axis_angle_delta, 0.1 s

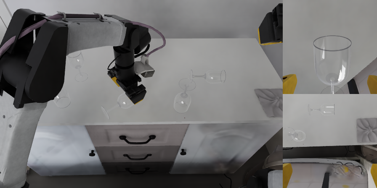R 272 -330 348, 45 0 -89, -3 -100 -2, 94. L 361 31 74, 1 0 -100, -81 -58 0, 85. Camera -80 -5 602, 63 -2 -78, -2 -100 1

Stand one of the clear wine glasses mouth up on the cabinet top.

left position: -0.2 0.0 -1.6; rotation: 0.22 0.67 0.70 0.7; gripper: 7.9
